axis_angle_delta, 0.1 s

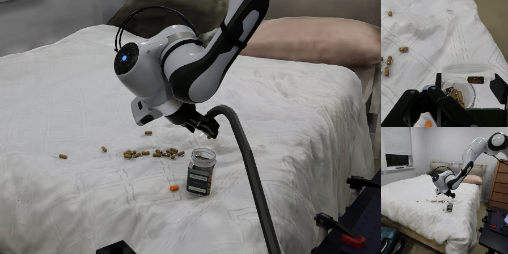R 572 -22 174, -7 -72 -69, -100 7 3, 66. Camera -73 971 687, 52 -76 -39, -82 -57 0

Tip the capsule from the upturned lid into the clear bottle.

position: 1.2 -0.2 -0.6; rotation: -0.99 -0.11 -0.12 8.5; gripper: 2.6
